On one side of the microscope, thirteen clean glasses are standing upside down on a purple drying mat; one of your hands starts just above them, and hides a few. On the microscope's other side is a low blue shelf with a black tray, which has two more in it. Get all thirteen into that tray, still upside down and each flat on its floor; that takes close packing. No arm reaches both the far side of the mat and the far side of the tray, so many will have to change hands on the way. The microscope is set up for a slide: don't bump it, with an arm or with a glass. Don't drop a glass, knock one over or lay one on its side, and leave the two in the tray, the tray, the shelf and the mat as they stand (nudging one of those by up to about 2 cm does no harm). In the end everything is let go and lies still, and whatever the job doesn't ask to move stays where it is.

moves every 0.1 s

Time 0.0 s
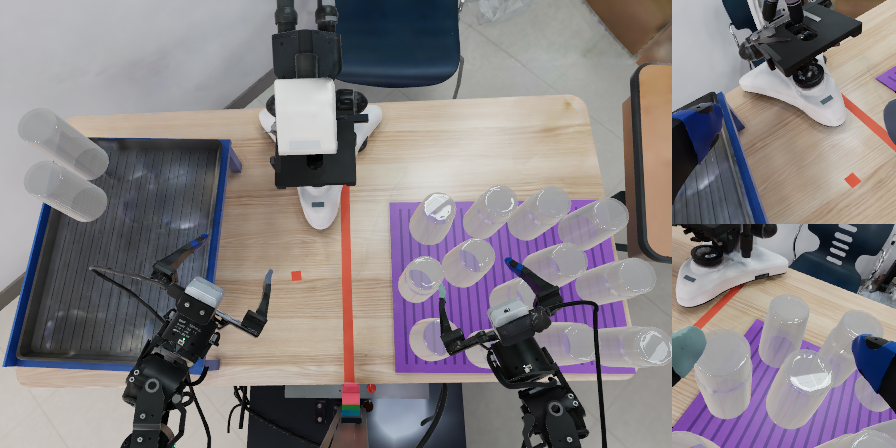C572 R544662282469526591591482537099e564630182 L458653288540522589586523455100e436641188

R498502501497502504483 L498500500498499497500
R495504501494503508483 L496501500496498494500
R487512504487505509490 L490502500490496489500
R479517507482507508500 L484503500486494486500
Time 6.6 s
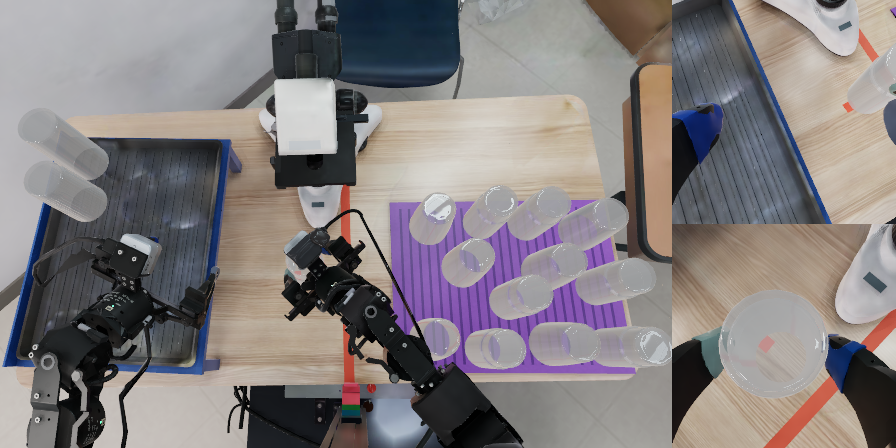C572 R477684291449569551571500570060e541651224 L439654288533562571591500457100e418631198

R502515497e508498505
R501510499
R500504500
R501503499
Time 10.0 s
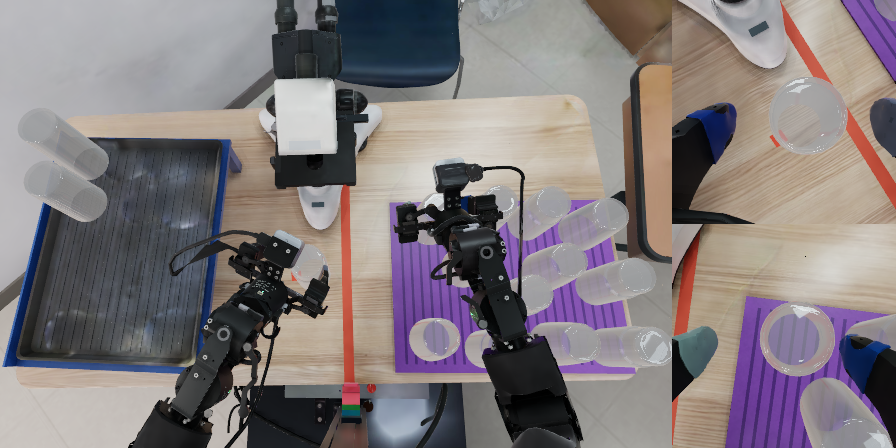C572 R535678315493579560599501512083e557646231 L479676292534569564588500453083e434648212

R511498505501504500500 L505502500
R507498502 L503500500
R504499501
R504499501
R504499501
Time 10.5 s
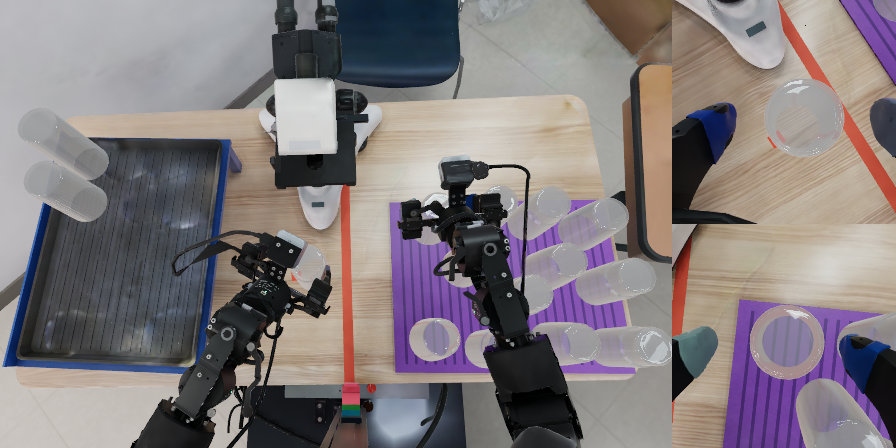C572 R536678315494579561600500509083e557646232 L480677292534569564588500453083e435649212

R503499501
hold
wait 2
R502509501 L500506499
R503517502 L500513497
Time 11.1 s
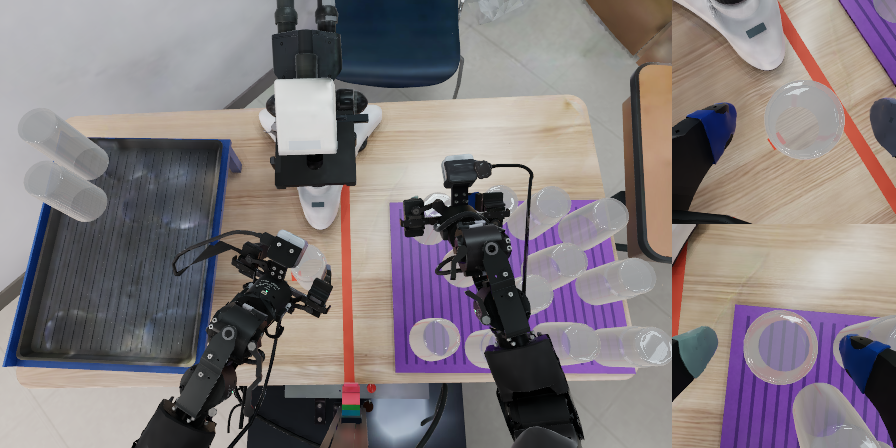C572 R538679317495578562600500508083e557646232 L480677292534568565588501453083e435649212

R502529500 L500521496
R500536499 L501527496
R498532496 L501523496
R497523495 L501516497
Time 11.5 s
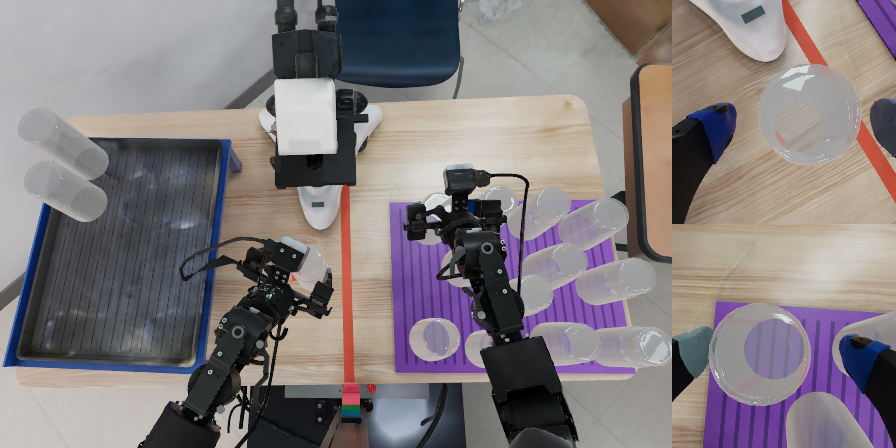C572 R540689317496578562600500506083e555646231 L480685292533568565589501454083e436649211

R496511498 L500507498
R496505498 L500503498
R496502498
R496501499
R496502499 L501501498
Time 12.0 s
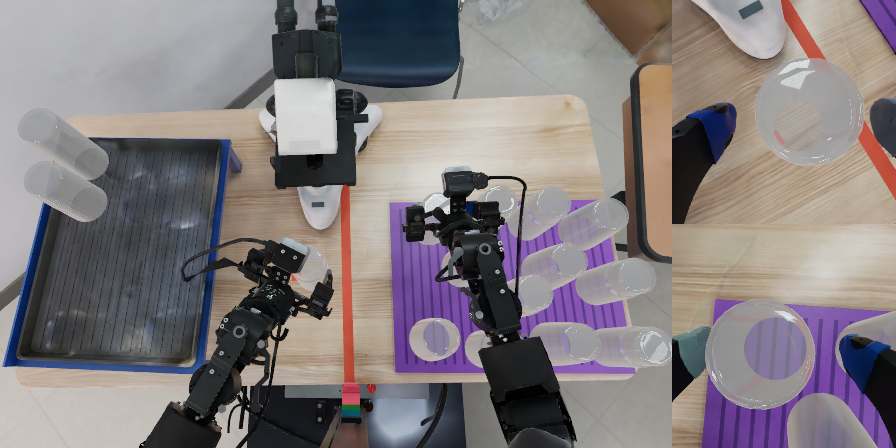C572 R540691317496578562600501506083e555647231 L480686292533568565589501454083e436649211

R496502499 L500501499
R497501499
hold
hold
hold
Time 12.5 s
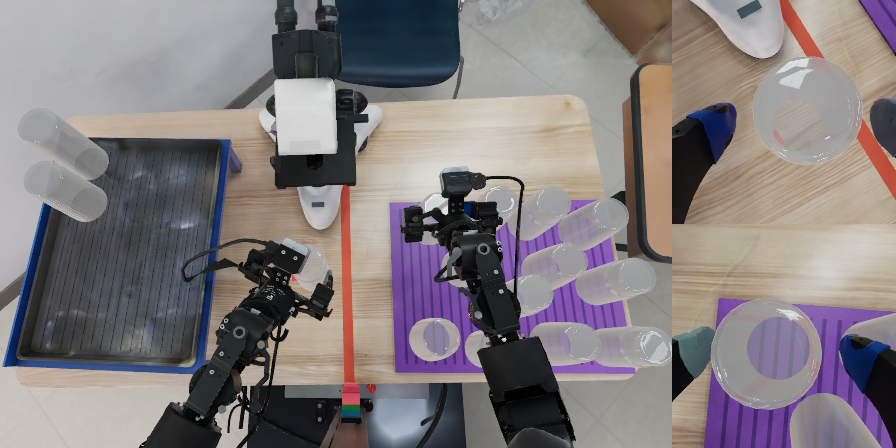C572 R539691317495578562600501507083e555647231 L480686292534568565589500454083e436649210

R500500499499500499467 L500500500499500501463
R500500500499500499467 L500500500499500501463
R500499501500500500479 L500499501500500500475
R501500500500500500485 L500499500500500500486
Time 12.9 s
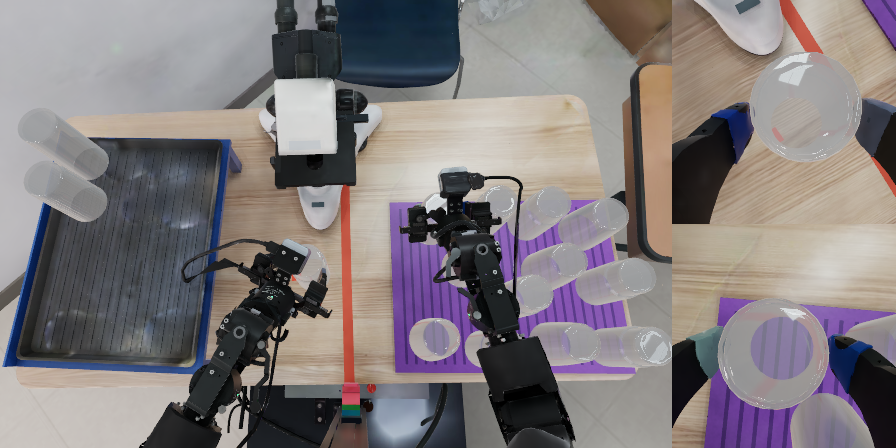C572 R538691317495578562600500508066e555647231 L480687291534569564588500453060e436649210

R500496499500498500485 L498492501500499500486
R498491499500496500485 L497485502500499500486
R488484495500492500490 L487468508501498500490
R480478493501488500490 L477453516503496499490
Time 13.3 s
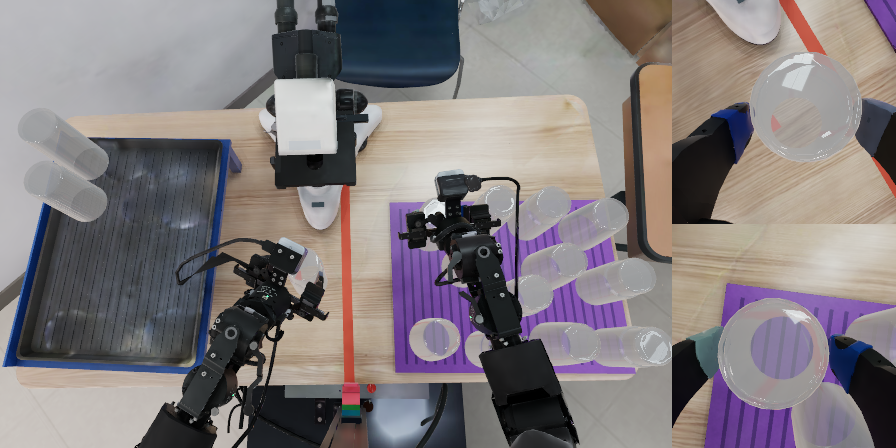C572 R537690314493581559599500512066e556647230 L479684289533573560588498453060e436649210

R464479487502483500490 L466440526505492500490
R456483483503480500490 L462437529505490500490
R450490477502478501490 L461437534505489500490
R449494476501479501490 L460439538505489500490
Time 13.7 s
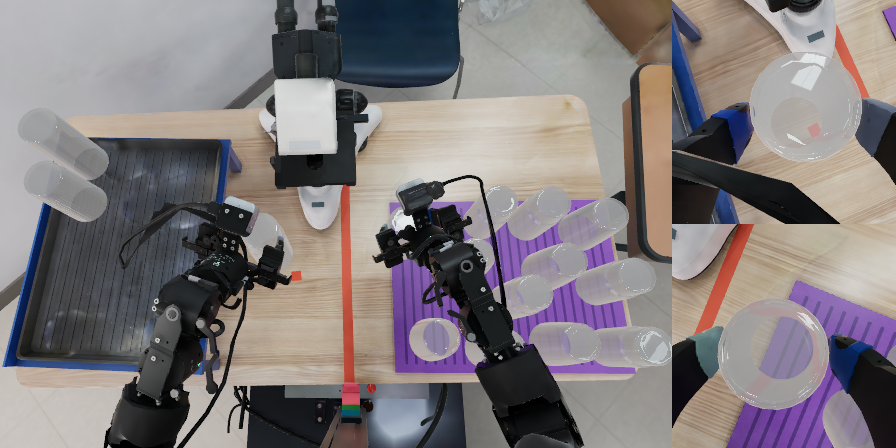C572 R522684308477579556593500537066e556647229 L464664298525573564594500465060e431647219

R448496475501479500490 L456447542505487499490
R445496475501478501490 L450456544504485500490
R444494479501479501490 L443472542503482500490
R445495482501480501490 L440482541503480500490e487480525
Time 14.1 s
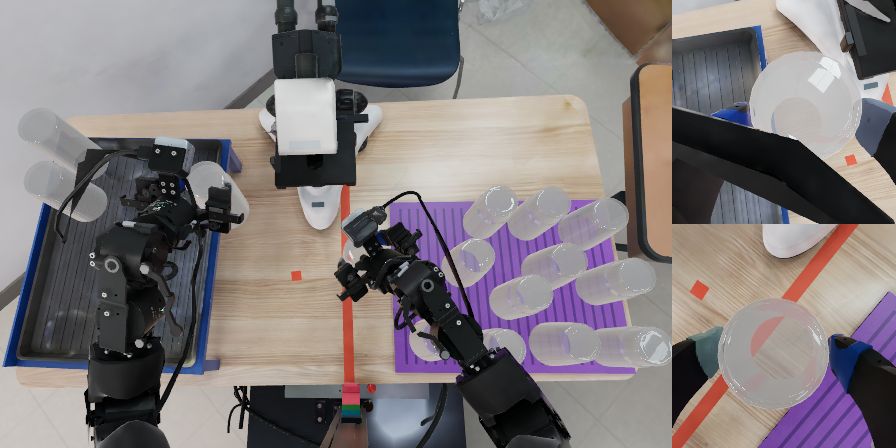C572 R498686295461581544576501565066e552648229 L443649316510571570599500486060e428641235

R447494489503482502490 L437493538502478500490e489481521
R451496491502484501490 L434498537502477500490
R460498494502488501490 L435501535502475500490
R468499497502490501490 L435501534502473500490
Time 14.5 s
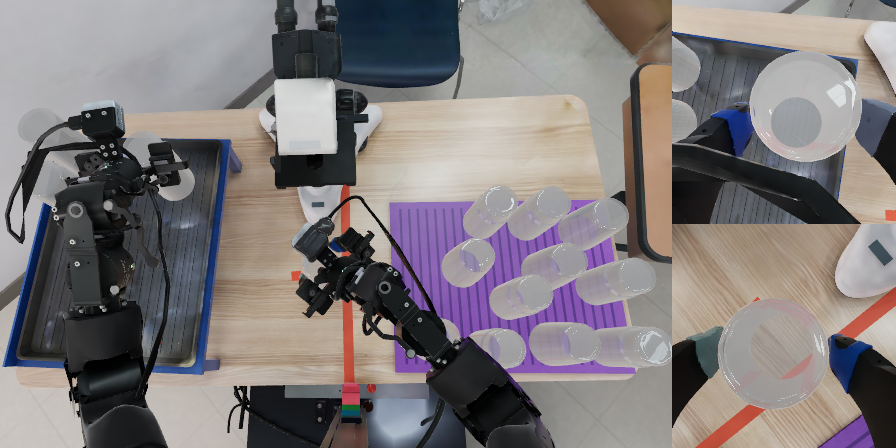C572 R482686290453581535561501579066e545649233 L416650329485571569598502520060e426634244

R480500499502494501490 L442500530502475499490
R486499501502496501490 L447500527501476499490
R492497503 L459499520501481500490
R495495504 L471498514502486500490
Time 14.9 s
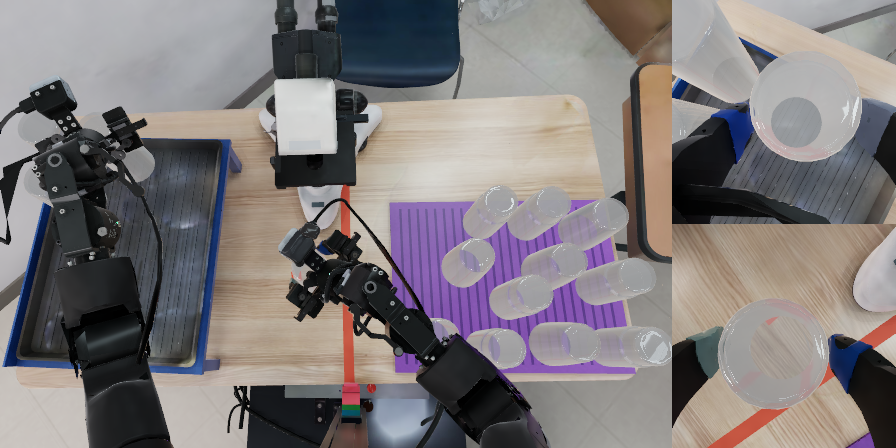C572 R478688289452581533558501582066e543649234 L397652338465570562588501548060e429626254

R496494504 L483498509502492500490
R496494504e505496508 L490497507501495500490
R497494503e506496508 L495494505
R499495504 L498492504
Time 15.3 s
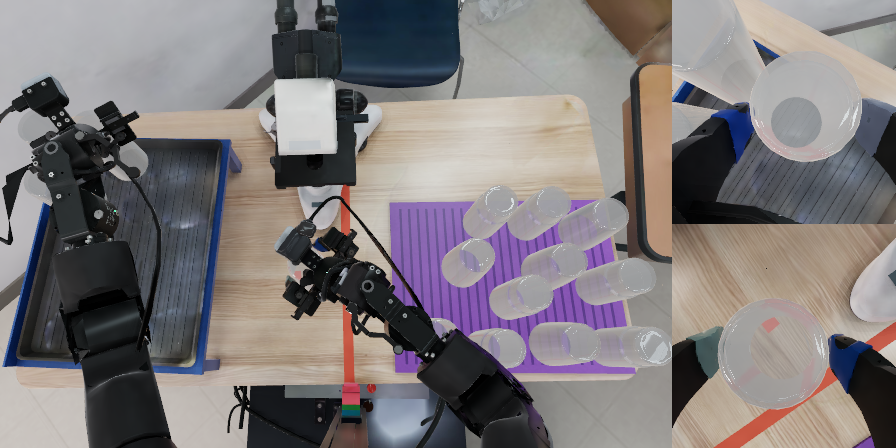C572 R476686290450580535557499582066e544648236 L394653339462571559585501553060e430623258

L498492503
L499493504
L499493504
L499492504
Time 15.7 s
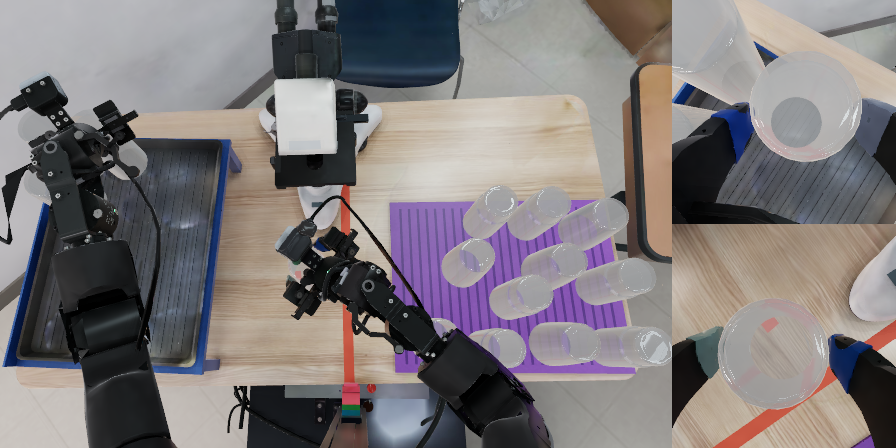C572 R477686290450580535557500582066e544648236 L393653340462571559585501553060e430622258

L499494503
L500496501
L500497501
hold
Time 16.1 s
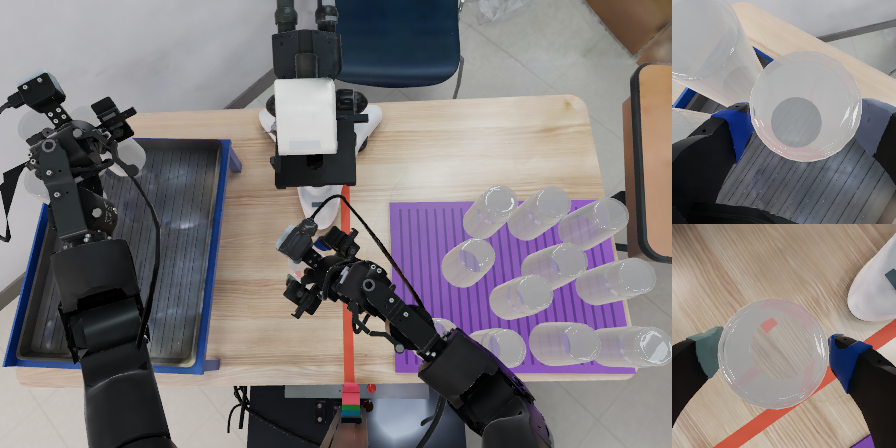C572 R477686291450579535557500582066e544648236 L393651340462570560585501553060e430622258

hold
hold
R500505499 L498506499
R501510499 L496511499
R502515499 L497517499
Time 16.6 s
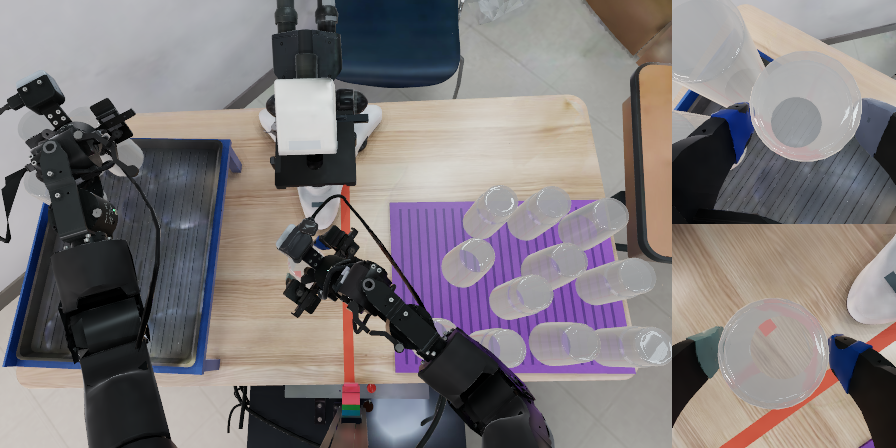C572 R476686291449578536558500582066e544648236 L392652340460569561584501554060e430622258

R502517497 L499521498
R501514497 L501517499
R500510497 L501512499
R500506497 L501505499
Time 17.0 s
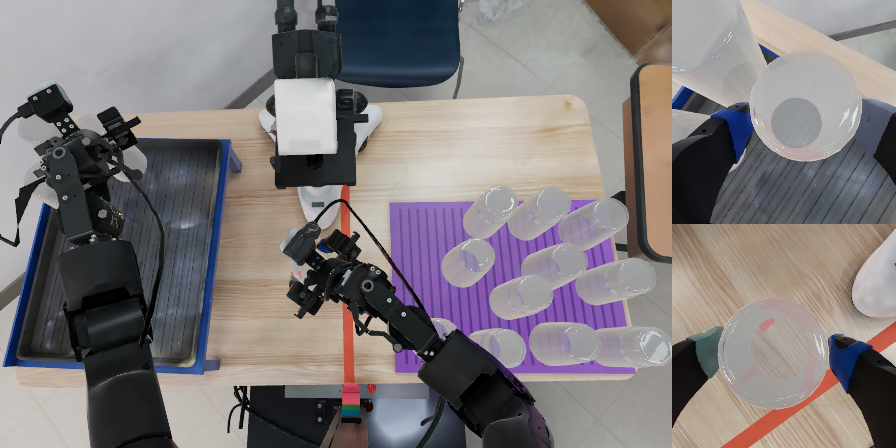C572 R477691291450579535558500581066e544648236 L391658340460569560584502554060e431623258

R500503497e503499502 L502503499
R500502497e503499502 L501504499
L501504499
L501504499
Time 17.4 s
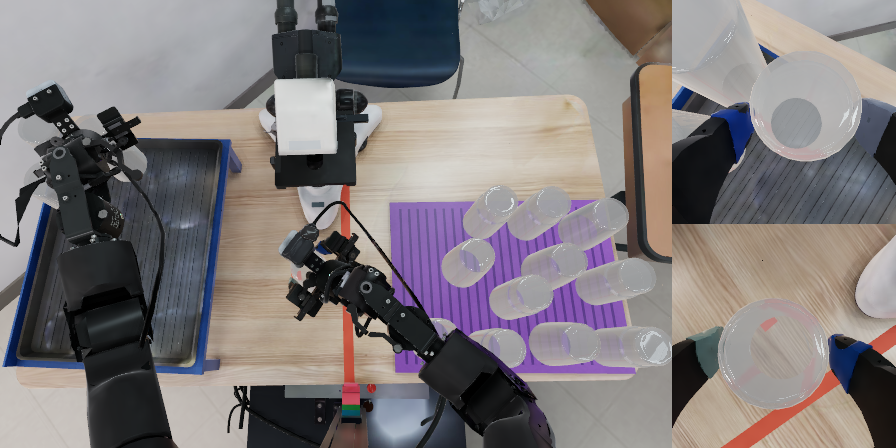C572 R477692290450579535557500582066e545648236 L391658340460569560584502554060e431623258

L501502500
L501502500
L501502499
L501502499
L501503499
hold
R500500500500500500522 L501501500500501500520
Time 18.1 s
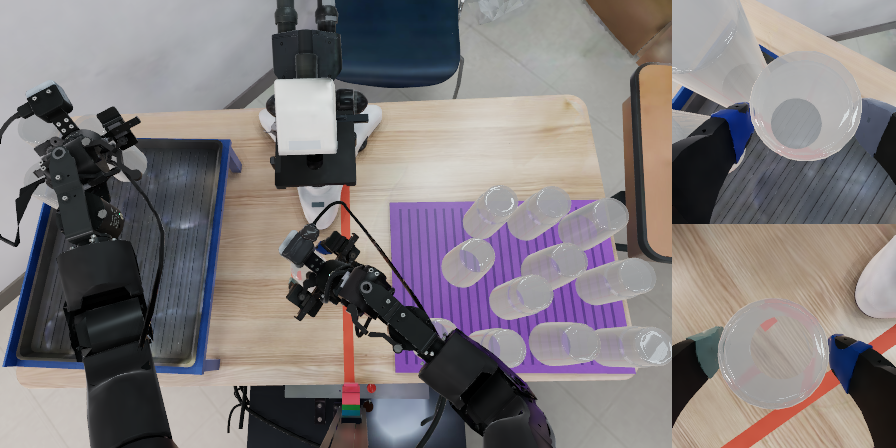C572 R477692290450579535557500582068e545648236 L391658340460569560584502554062e431623258

R500500500500500500522 L501500500500501500520
R504500498500498499516 L502501497500498498515
R508500495500496498500 L503502492500495496500
R519499490500495498500 L511507483497497495500
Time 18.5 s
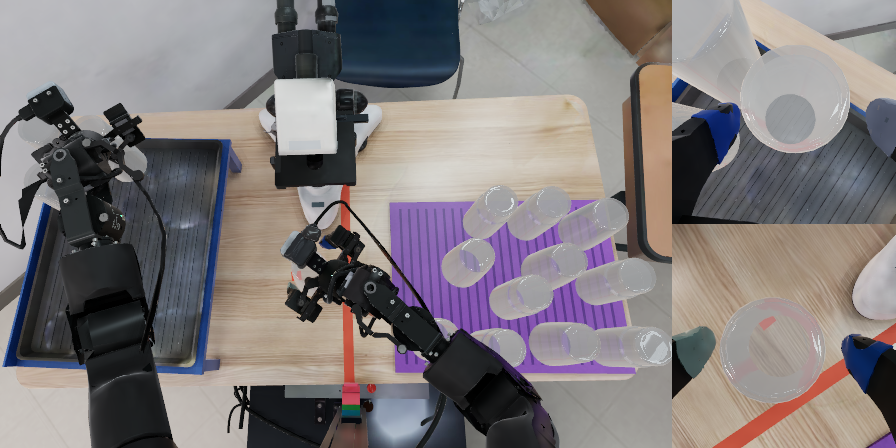C572 R477691290449579535555499583086e546648236 L393657340461570560584499555078e431624257

R527497486500495499500 L519510475494501496500
R541497490498499499500 L535515472493511498500
R549496495496503499500 L548517472493520500500
R555495503497506498500 L558518472495525501500
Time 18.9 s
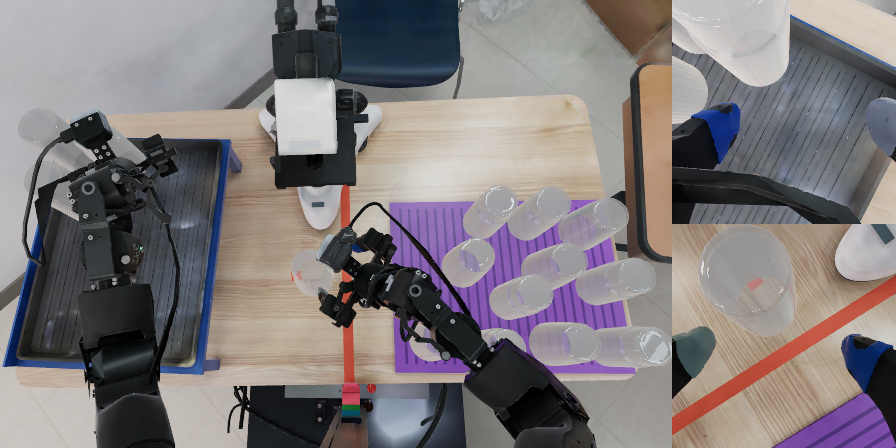C572 R493687288448579533554500584086e559644232 L410664329476577559592499540078e430635246

R556494505498506498500 L560517472497526501500
R557494505499507498500 L561516470498525501500
R558493505499508497500 L561516468499524501500
R556493505498509497500 L562516467501524501500
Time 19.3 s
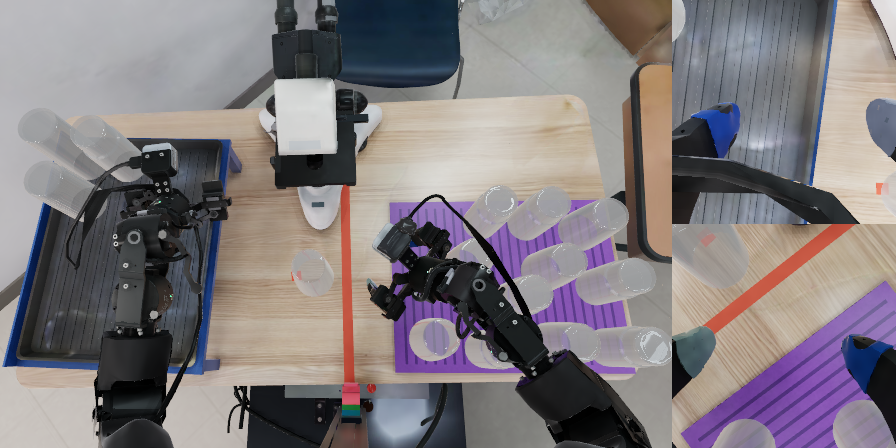C572 R515684290454581537562500578086e571638227 L434670318495578563600500507078e430643233

R556492506498509498500 L562516466501524501500
R556492505499510498500 L563515465502523500500
R557493505499512497500 L563514464503523500500
R552494503498512498500 L561514462503521500500
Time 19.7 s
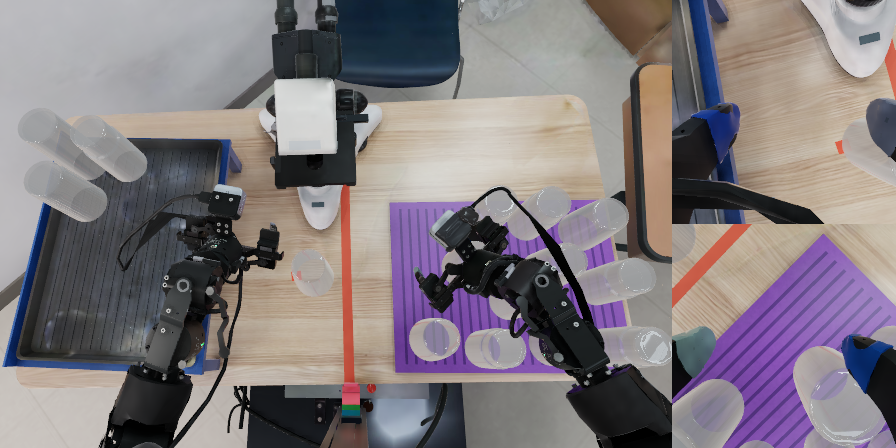C572 R536680293460582542573500569086e580630222 L459676305515575564597501476078e431646222

R548494503498511498500 L560514462503520499500e511508474
R539496501498509498500 L551513467503517498500e511506478
R532497500499508499500 L543512472502514498500
R521499499499506499500 L527508481501509499500
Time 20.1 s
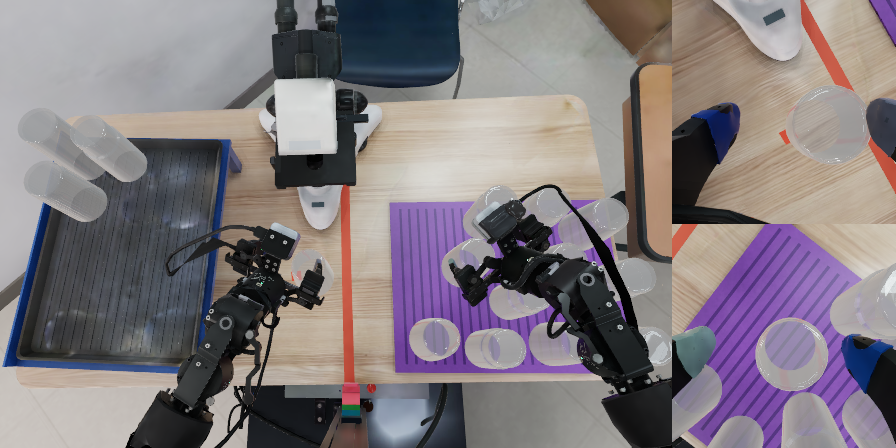C572 R549677294466582546580499560086e584624219 L477680293530572563590500456078e434648214

R516501498498504499500 L518505487500506499500
R507502498 L507503494
R505503498e498503497 L503502497
R503503498 L501501498
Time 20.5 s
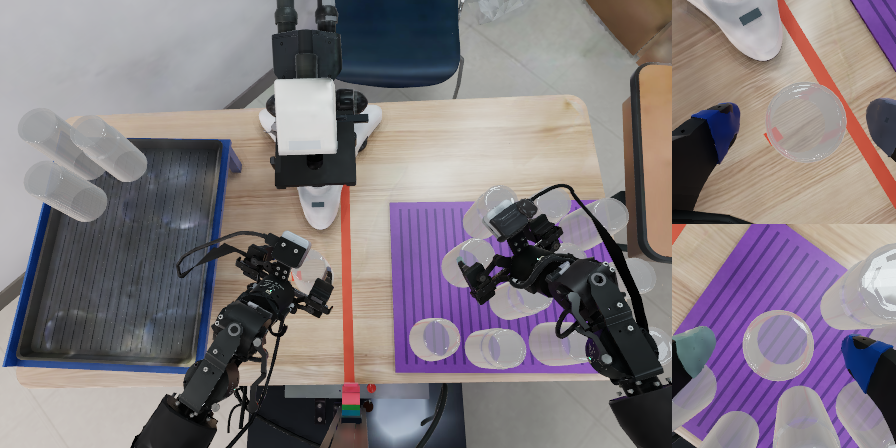C572 R552676295467582547581500558086e584623219 L480681292533571562588500453078e435649213

R501503498 L501501498
R502504497 L500501498
R502504497 L500501498
R502503498 L500501498
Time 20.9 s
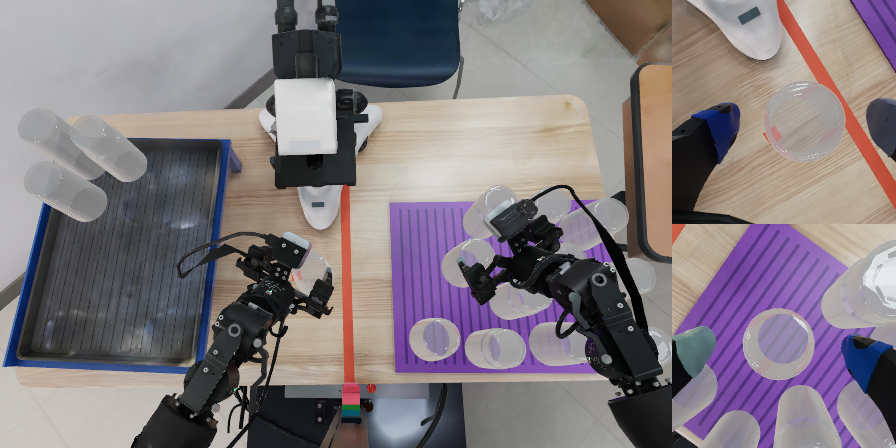C572 R552677294467582546582500558086e584624219 L480681291533571562588500453078e435649213

hold
hold
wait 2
R500509499 L500507499500500500509
R500517498 L501514497500500500509
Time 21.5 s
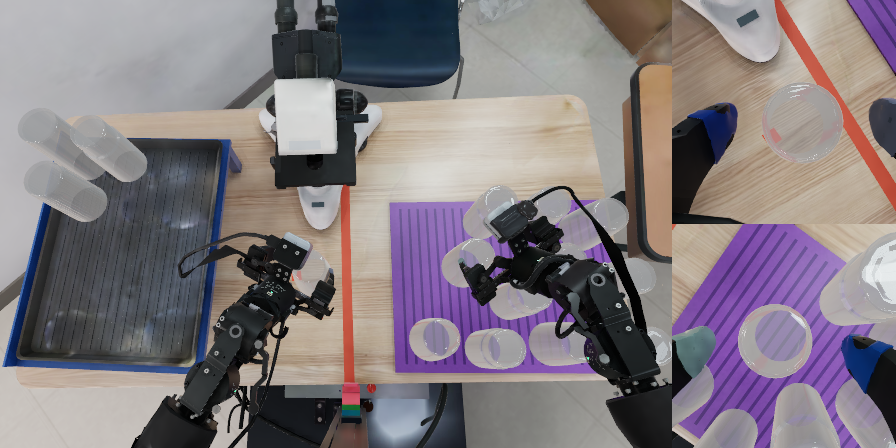C572 R553679294468583546582499557086e583625218 L481682291533570563588500452084e435649213

R499528498 L500524496499500501505
R499535498 L500530497
R499529498 L499524499
R499518500 L499517498
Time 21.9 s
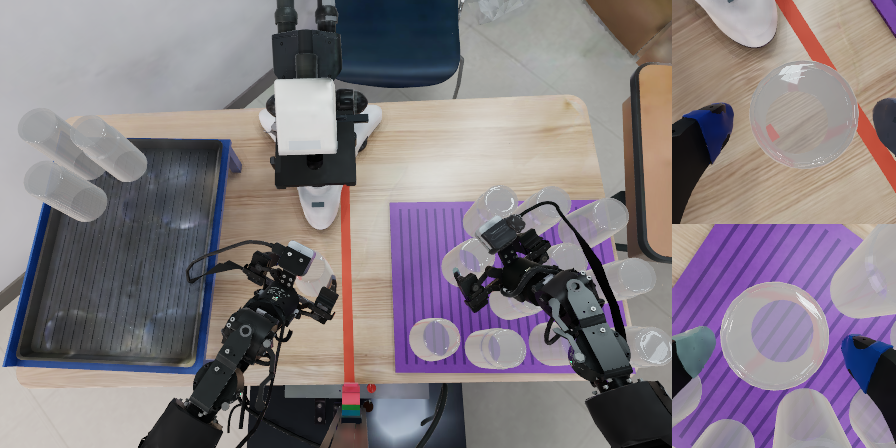C572 R553691293468584545582501557086e581629218 L481690291533571562588501452086e436649212

R499506502 L499508500
R498500503 L500504500
R498498503
R499498502
R499498502
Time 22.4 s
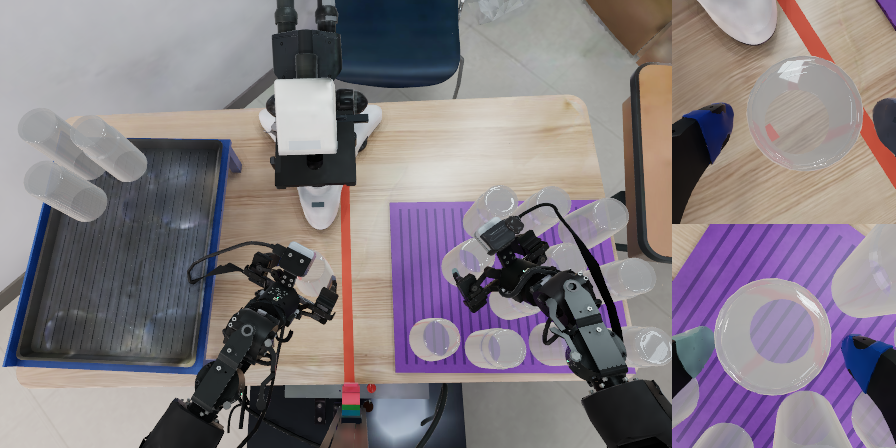C572 R553692293468584545582501557086e580630219 L481692290533571562588501452086e436649212

R499498502
R499498502
R500499502
hold
